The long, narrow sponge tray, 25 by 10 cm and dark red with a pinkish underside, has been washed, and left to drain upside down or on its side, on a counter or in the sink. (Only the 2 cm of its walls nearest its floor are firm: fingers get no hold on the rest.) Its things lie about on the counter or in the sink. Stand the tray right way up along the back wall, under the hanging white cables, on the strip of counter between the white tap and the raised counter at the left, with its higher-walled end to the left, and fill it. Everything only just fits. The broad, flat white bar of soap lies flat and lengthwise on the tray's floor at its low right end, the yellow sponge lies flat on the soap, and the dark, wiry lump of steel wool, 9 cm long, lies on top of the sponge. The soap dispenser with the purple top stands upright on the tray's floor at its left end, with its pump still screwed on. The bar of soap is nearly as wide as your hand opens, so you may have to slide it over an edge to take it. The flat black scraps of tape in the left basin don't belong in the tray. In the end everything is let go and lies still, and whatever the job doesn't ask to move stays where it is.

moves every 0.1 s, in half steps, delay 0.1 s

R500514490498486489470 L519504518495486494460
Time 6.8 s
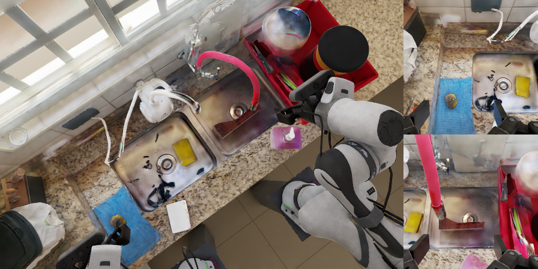C581 R565708305472587541583500556088e636664171 L426709207472588538581500558088e528664095

R496528481498474479470 L538508536488470489460
R498540472496462471473 L555512550484458484460
R497544469495458465484 L559512560479452481464
R498544467494456462495 L553508561479448478475
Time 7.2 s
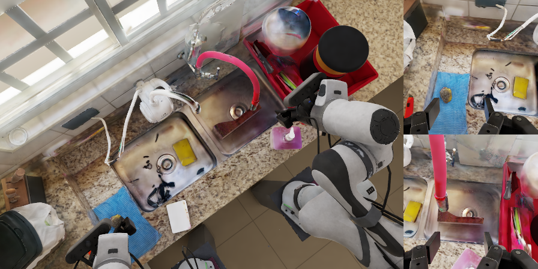C581 R564712302475590536576495565060e638663173 L432711211471591531573500568061e529662098

R500544468494454462500 L546506561477446477484
R502542470494454462500 L542504563478446475494
R502542472496454461500 L542504565478446475500
R502542472496454461500 L542504565478446475500
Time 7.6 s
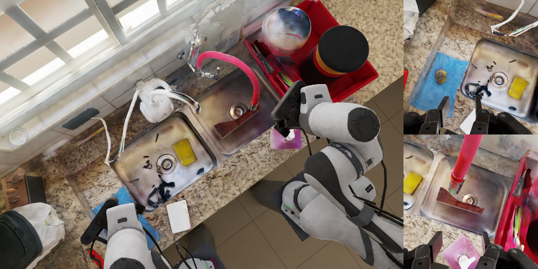C581 R563719297484594529558485580058e640661177 L440713218474595515554501584040e528654110

R500542471497452462500 L541504567480448476500
R500542471494452462500 L541504567480448476500
R503542471494454462500 L541504567480446476500
R502542472496454461500 L541504567480446476500
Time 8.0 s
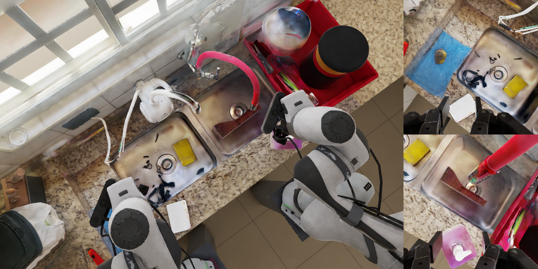C581 R562726292495597524534479592058e640658182 L447716225481598500531506595040e524647123

R501544474497454462500 L541502567480446476500
R500548476497454462500 L540502566481448475500
R499550477496454461500 L538502568479448474500
R498554479496454461500 L537502567479448474500
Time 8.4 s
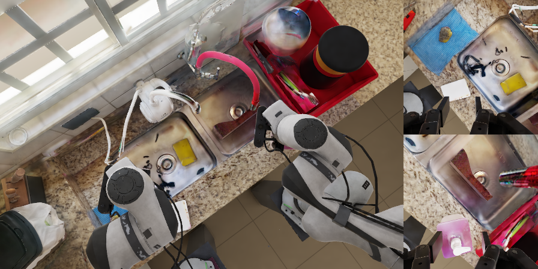C581 R561734288507597522509477597058e639654187 L453718232492599487506513599040e516641136

R495556482494452462500 L536502568479446474500
R493562485494452462500 L537502569481446475500
R488566489494454462500 L537500567480448476500
R480576498496454463500 L535500565480450476500
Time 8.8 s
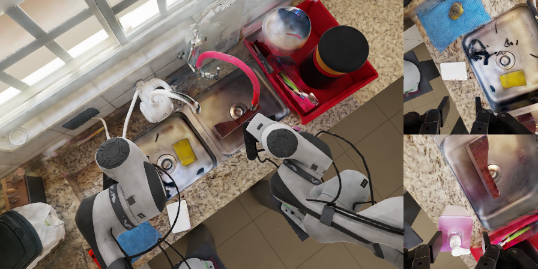C581 R561743284520595522482482597058e635649194 L459720240507597478482523596040e504638147

R471584504497456466500 L535498563480450476500
R475570507498466474500 L527494553486462481500
R471572517498472479500 L523492547488466482500
R467572523498476482500 L522492542489468485500
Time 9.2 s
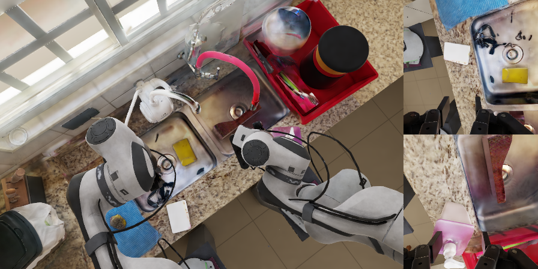C581 R558754283530592525461488591058e626642202 L463722246521594473464533587040e492637156

R462578530498476482500 L525490541487468484500
R466562528497482486500 L521488534489476488500
R461564536500488490500 L521490534489474488500
R457566545501492491500 L521490536489472488500
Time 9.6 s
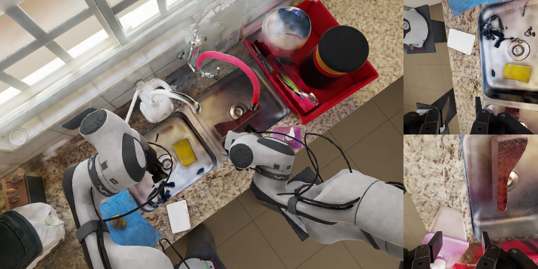C581 R554765284534590527450493586058e614638212 L466723250530591472454539580040e485638160

R454572553502494494500 L523492537489470485500
R459562545502498494500 L519490532490476486500
R458568547501498496500 L521492534490476486500
R454572549501496496500 L522492535487474487500
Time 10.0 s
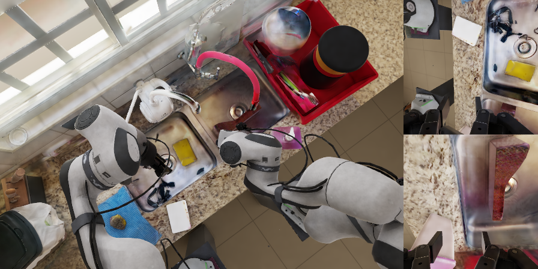C581 R550775289536589528446495584058e601636222 L468724254538588473446545572040e480639163

R450578551502496497500 L524490539487470487500
R458566544 L521490534489476488500
R455570544502498497500 L521490534489476488500
R453574548502496497500 L522490535487474487500
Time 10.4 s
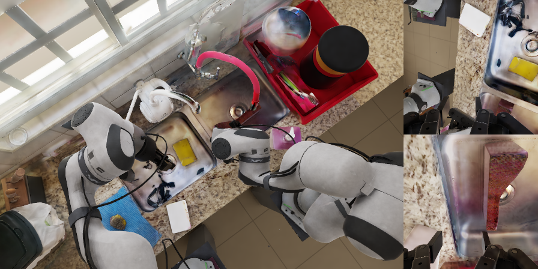C581 R545785293538588529444497583058e589638233 L471725258546585474440551562040e476640166

R450578551502496497500 L526490537487472487500
R457568545 L521490534489476488500
R461564543501498498500 L519492532491478489500
R464556541 L516492530492480490500
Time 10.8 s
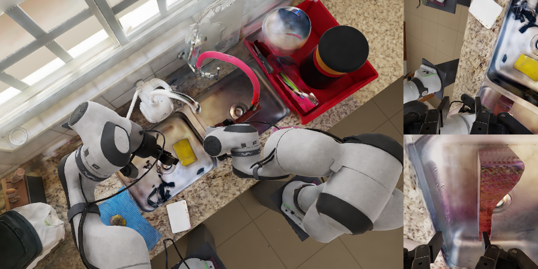C581 R540795297539587530442498581058e578643243 L474726261553581476436557551040e472641168

R467548541503498499500 L514492529493482493500
R471540538 L510492528495484494500
R475534533 L508492527496486495500
R477528530503498499500 L506492526498488496500
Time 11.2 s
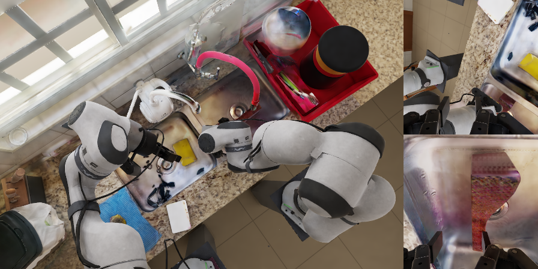C581 R537802300540587529441500581058e572647250 L476726262558578477435562544040e470642169

R479522527 L505492525498488496500
R480518525 L505492525499490497500
R483516525 L503492524499490497500
R483516525 L503494524499490497500
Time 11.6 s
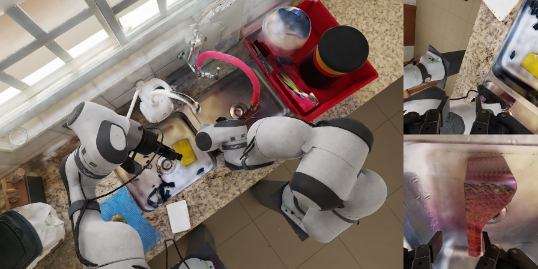C581 R535806302541587529440501580058e568650253 L476726264560577478434563540040e470643169

R484512523 L501494523499492497500
R486508520 L502494521499494497500
R488504518 L502494518
R490500518 L502492518
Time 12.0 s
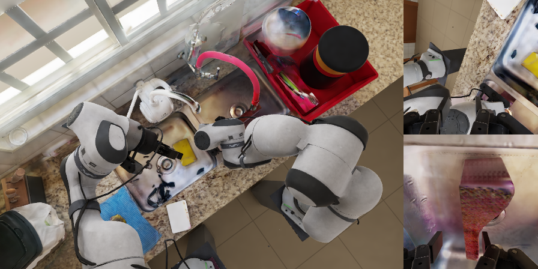C581 R534808303541586529440501580058e567652255 L477726264562576479434564538040e469643170

R491498516 L500492517
R494498513 L499490519
R495500507 L499492516
L499496512
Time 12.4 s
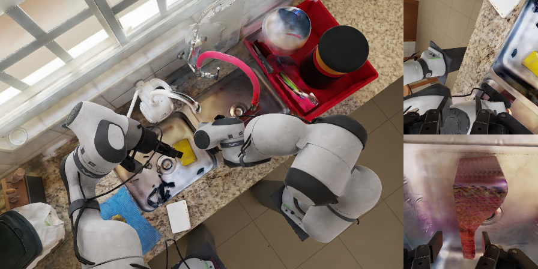C581 R534807305540586531440499580058e567652255 L477726266562576480433564538040e469643170

L501498506
hold
hold
hold
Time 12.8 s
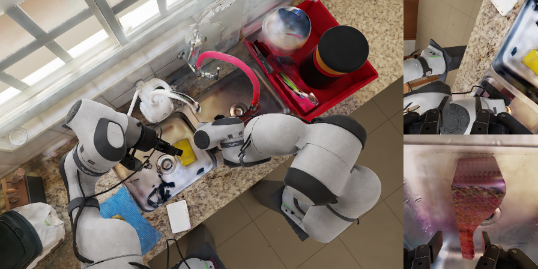C581 R533808305540586531440499580058e566652255 L477725267562576480433565537040e468644171

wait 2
R510520507
R516536511
R521548515
R516540511
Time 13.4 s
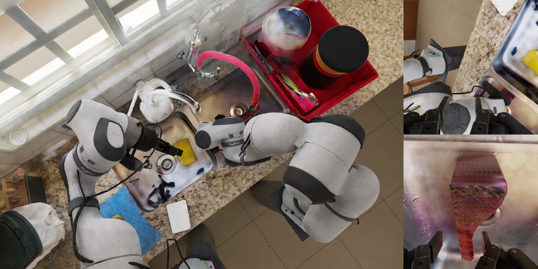C581 R535810306540586531440499580058e566653256 L477725267562576480433565537040e468644171

R512536511
R508530510
R508526510
R507524507
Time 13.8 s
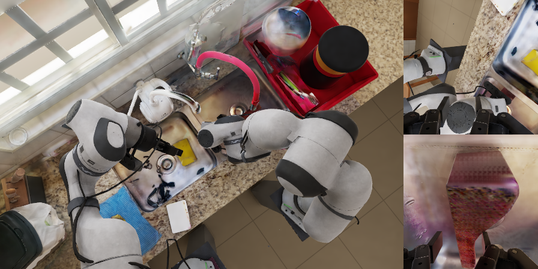C581 R537815308540586531440499580058e563656259 L477725267562576480433565537040e468644171

R507520507499498502500
R505520506
R505518506
R505518506
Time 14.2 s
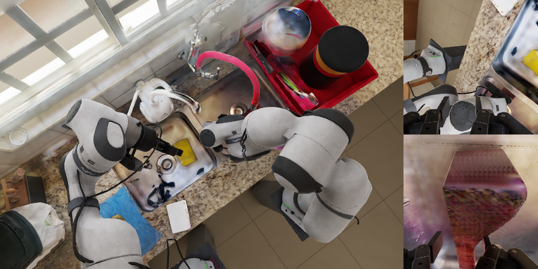C581 R538818308540586531439499580058e562658261 L477725267562576480433565537040e468644171

R504514505
R502508504
R501504503
hold
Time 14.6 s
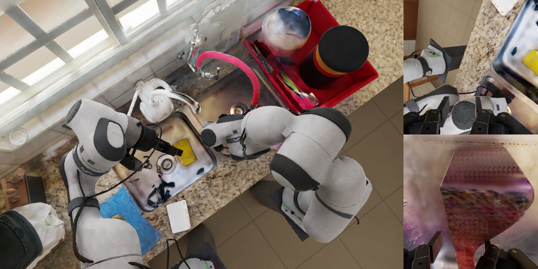C581 R539820309540586531439499579058e561659262 L477725267562576480433565537040e468644171

R500500500499502502460
R500500500499502502460
R500500500499500502460
R500500500500500500460
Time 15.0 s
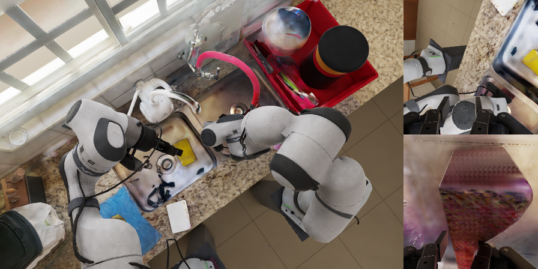C581 R539820309539586531439499580038e561659262 L477725267562576480433564537040e468643171

R502500501500500500466
R503500499500500500475
R503500499500500500475
R501500498500500500475
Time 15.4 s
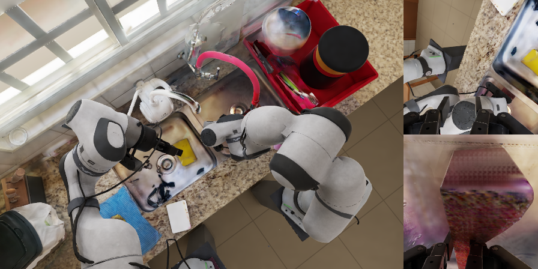C581 R539820309539586531439499580025e561659262 L477725267562576480433564537040e468643171

hold
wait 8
R499458497509500494490
R499416497516500487490
R503374495522500486490
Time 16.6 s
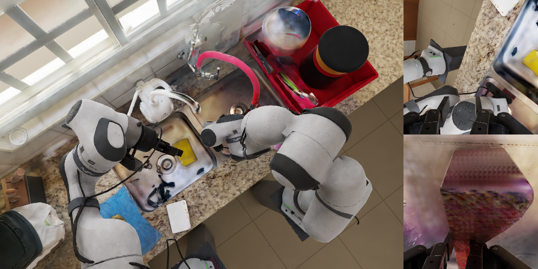C581 R539819309540586532439498580025e562658261 L477725267562576480433565537040e468643171

R507342490522500489490
R518326471513500499490
R525364471506502502490
R536364459499500509490
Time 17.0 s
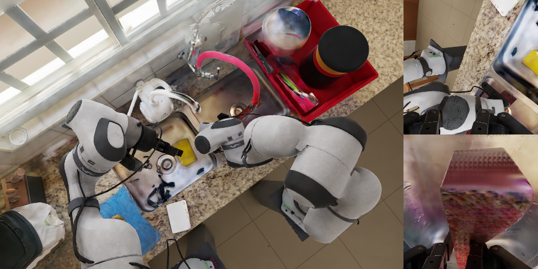C581 R536802309542581541439493579025e568650252 L477725267562576480433565537040e468643171

R530364445497496515490
R519354430497492522490
R487356416502488528490
R464362405509484533490
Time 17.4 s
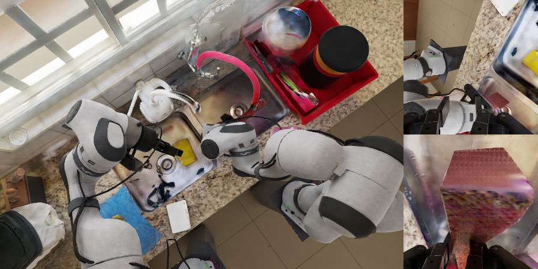C581 R537785303535584542438487578025e582641239 L477725267562576480433565537040e468643171

R450392407513482531490
R446418412514484526490
R445440421515488525490
R461462444510494517490
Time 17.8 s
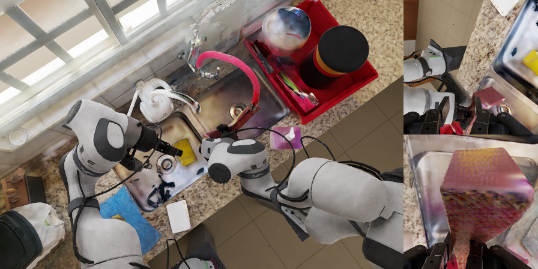C581 R528770292519584551434472570025e597636223 L477725267562576480433565537040e468643171

R457466449510494517490
R451464452512492518490
R439458448515490520490
R451462459513490516490
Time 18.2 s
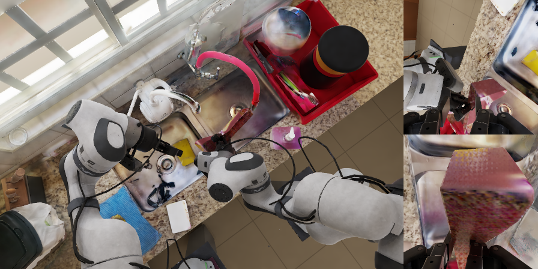C581 R520766284510582556434463566025e600636219 L477725267562576480433565537040e468643171

R449460458513490516490
R445456457515490517490
R434452452518488520490
R444458462514492515490
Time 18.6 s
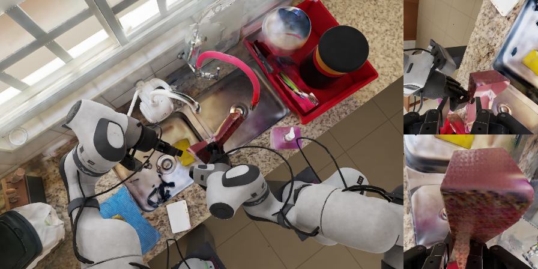C581 R512762277501578562434454559025e602636216 L477725267562576480433565537040e468643171

R440456461514492515490
R435452460516492516490
R427448455519490518490
R443456463517492514490
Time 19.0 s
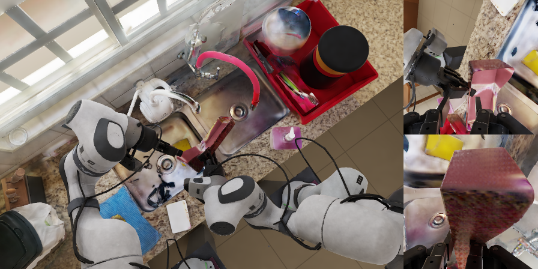C581 R503758270491573567435444552025e602636214 L477725267562576480433565537040e468643171

R441456462517494514490
R437456461516494516490
R428456456518492517490
R438464463514494512490
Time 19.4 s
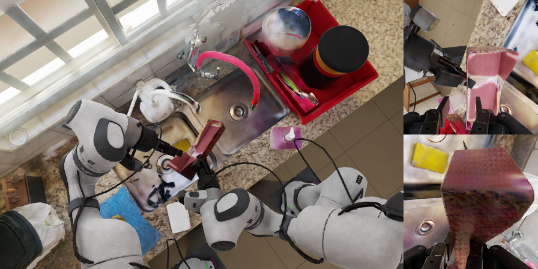C581 R495752263482566573438435544025e602637212 L477725267562576480433565537040e468643171

R445468467512496511490
R450472473510496510490
R453472477510496510490
R459476479510498507490
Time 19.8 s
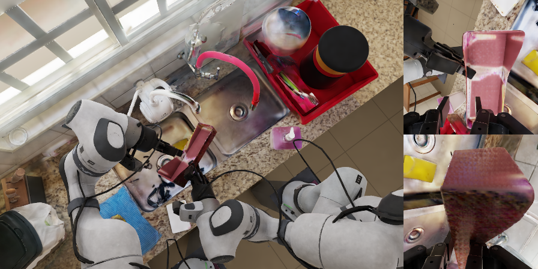C581 R488749258475561575441429537025e600637212 L477725267562576480433565537040e468643171

R464478482508498506490
R470480484507500505490
R472482488505500503490
R474482489505500503490
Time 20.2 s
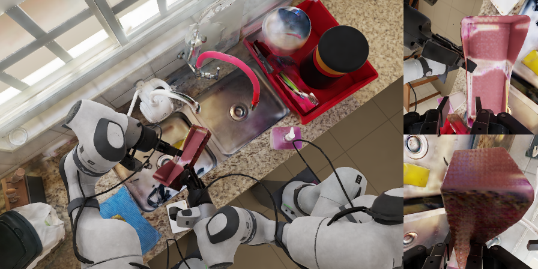C581 R484747255471557577442426534025e598637212 L477725267562576480433565537040e468643171

R474482489505500503490
R476482489507500505490
R480484491
R485486494
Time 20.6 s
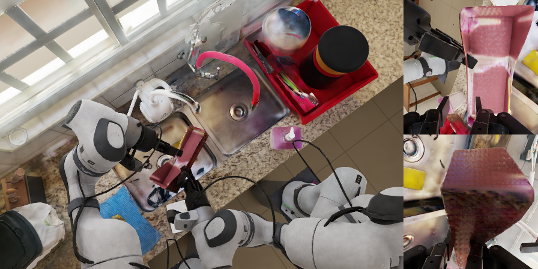C581 R482746253470555578444424532025e596637213 L477725267562576480433565537040e468643171

R489488498
R490488500
R492488502
R493490500
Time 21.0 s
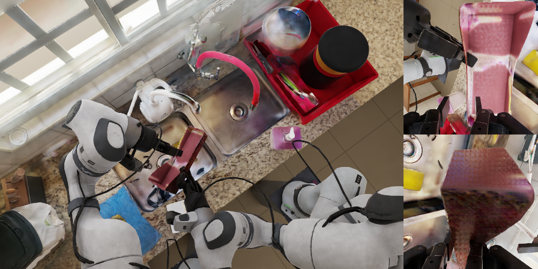C581 R481745253469554578444423531025e596637213 L477725267562576480433565537040e468643171

R494494501
hold
hold
hold
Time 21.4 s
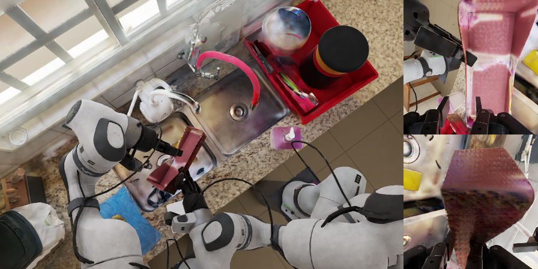C581 R480744253469553579445423531025e595637214 L477725267562576480433565537040e468643171

hold
hold
hold
L518524498499500502490
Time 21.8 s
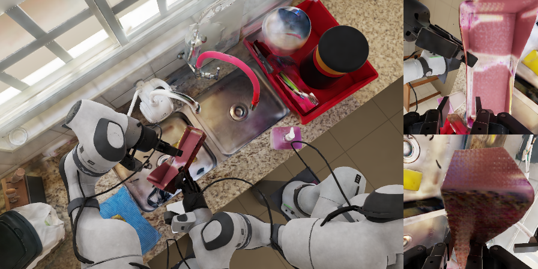C581 R480744253470554579445423531025e595637214 L477725267562576480433565537040e468643171

L538546494498500503490
L548558494496500502492
L553560490
L547554488
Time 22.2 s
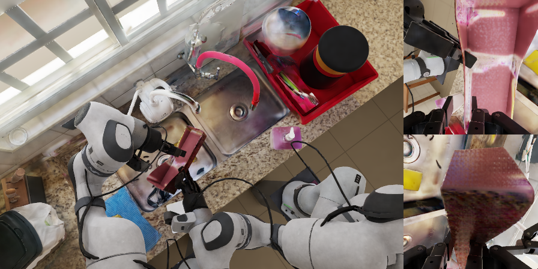C581 R480744253470554579445423531025e595637214 L481731266562576480433565537029e469643171

L540546488
L531534490
L526528491
L522522493
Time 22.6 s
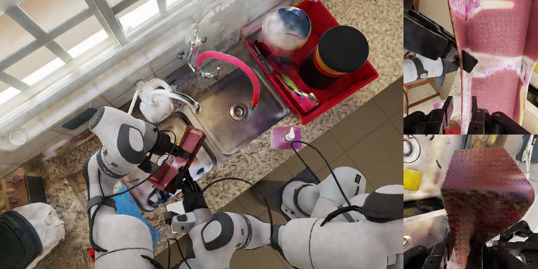C581 R480744253470554579444423531025e595637214 L486738264562575479433565536029e470643171

L519518494
L518516495
L518514495
L519514496
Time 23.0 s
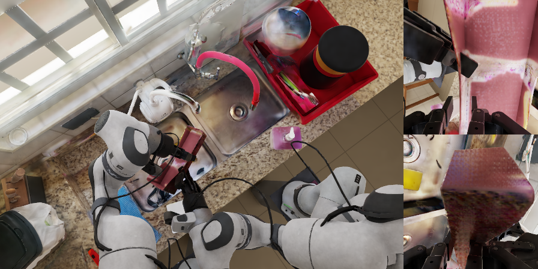C581 R480744253470554579444423531025e595637214 L488741263562576479433565536029e472642170

L519514496
L516510499
L513506499
L509502501
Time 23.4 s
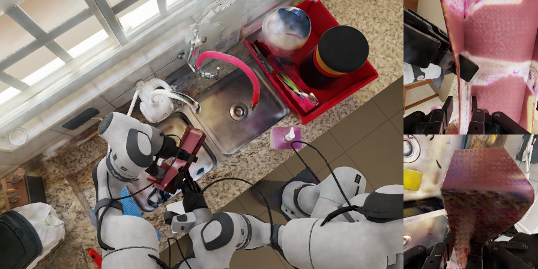C581 R480744253470554579444423531025e595637214 L490743262562576479433565535029e472642170

L508500503
L508500503
L509500504499502502470
L508500503499502502470
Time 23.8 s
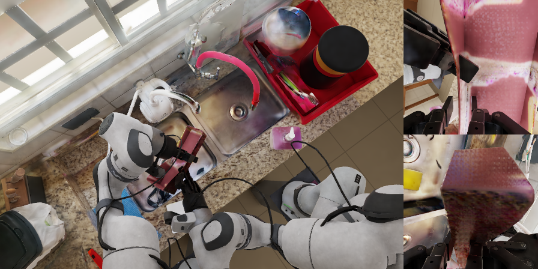C581 R480744253470554579444423531025e595637214 L490743262562576479433565536028e473642170

L505500503499502502473
L502500501499500502483
L497500501497500501493
hold
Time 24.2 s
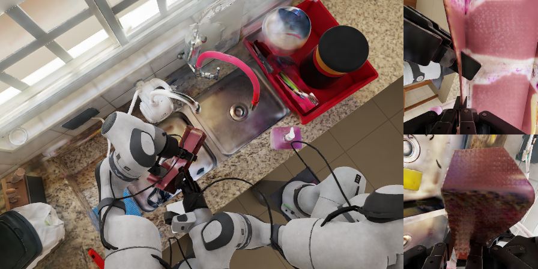C581 R480744253470554579444423531025e595637214 L491743262561576479433564537004e473642170

hold
hold
hold
hold
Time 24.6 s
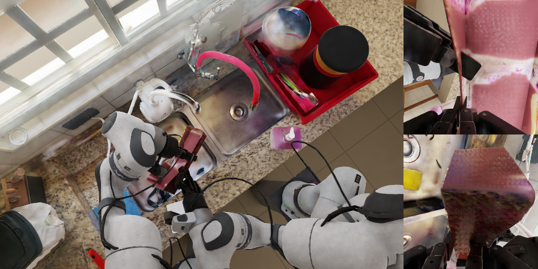C581 R480744253470554579444423531025e595637214 L491743262561576479432564536004e473642170

hold
hold
hold
hold
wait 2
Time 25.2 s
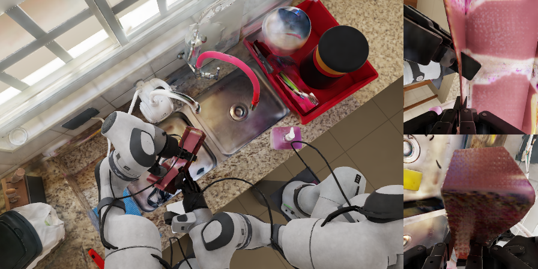C581 R480744253470554579444423531025e595637214 L491743262561576478432564536004e473642170

hold
hold
hold
hold
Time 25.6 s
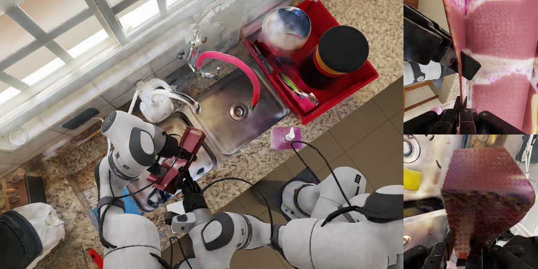C581 R480744253470554579444423531025e595637214 L491743262561576478433565535004e472642171

hold
R502502501500500500527
R502502501500500500527
R502502501500500500527
R503504499498500499517 L503498502
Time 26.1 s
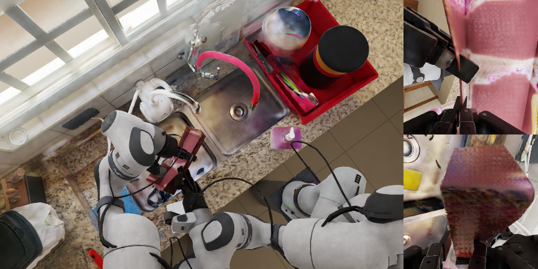C581 R480744253469553579444423531039e595637214 L490744262561576477432565536004e472642171

R503506499498500499508 L503498502
R503506499 L503496502
R503506499 L503498502
R501506498 L503498502
R501506498 L503498502
R499504497 L504498501
L504498501
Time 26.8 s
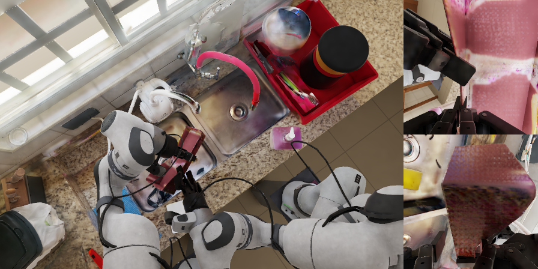C581 R480744253469554579444423531052e595637214 L490743262561576478432565536004e472643171

L504498501
R510486475 L504498501
R518468452
R526450430
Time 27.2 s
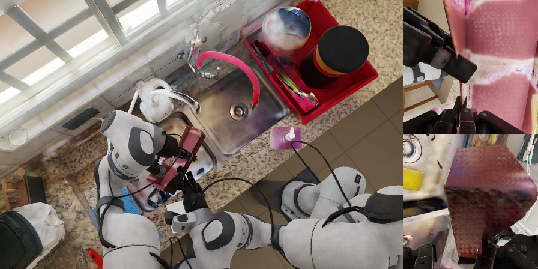C581 R481744252470555578444424532052e596637213 L491743262561576478433565536004e472643171

R524448437
R542436463503506507536
R563434490499514509536
R574430505496518509533
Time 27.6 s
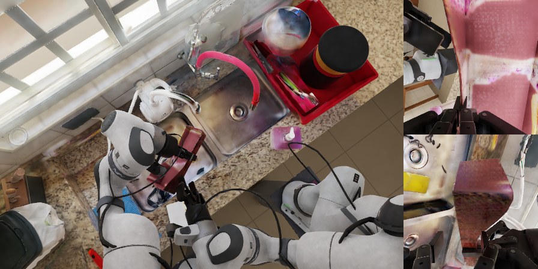C581 R483738244470557577445424535060e604637209 L491743262561576478433565536004e472643171

R580430525495520511523 L475504483503502502496
R584432541494522513513 L450508470505504506496
R585438553493524514500 L428514456507506507496
R570454543495520511500 L431514455504504508496
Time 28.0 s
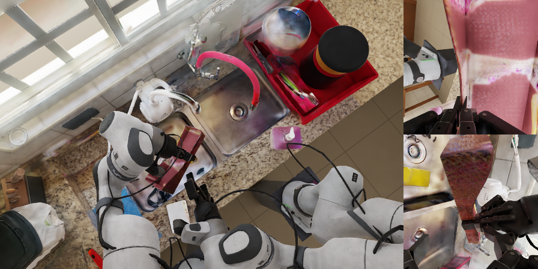C581 R492729247475560576453423544088e617639205 L489743262561576479433564538004e473642170

R568458542493520510500 L429526449506508512496
R571460541490520510500 L428534446509512516496
R576458548489524512500 L423542442511514520496
R566464538492518509500 L437536450509512518496
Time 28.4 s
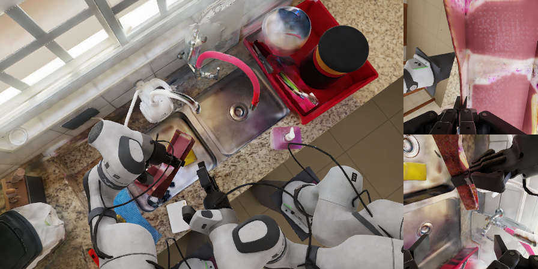C581 R501723255479562575464423553088e628642203 L479746257557580481432559543004e474641167

R569462538492520509500 L434536448510512517496
R573462538492520509500 L431538445512514518496
R582460544489524509500 L421544441512514521496
R568468535490518508500 L434536448509512518496
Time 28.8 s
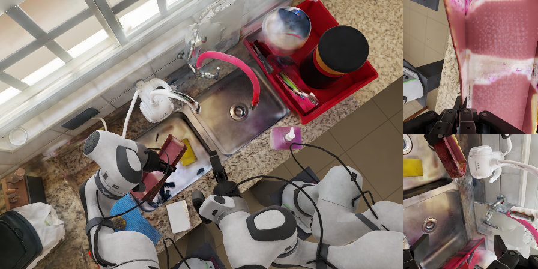C581 R509717262482565574474425561088e637646202 L470751252550585483431551551004e477640164

R572470533490520508500 L434536445509512518496
R578472534489522509500 L431538445512514518496
R587470540486524510500 L424542441512516521496
R572476533490518508500 L437534447510512517496
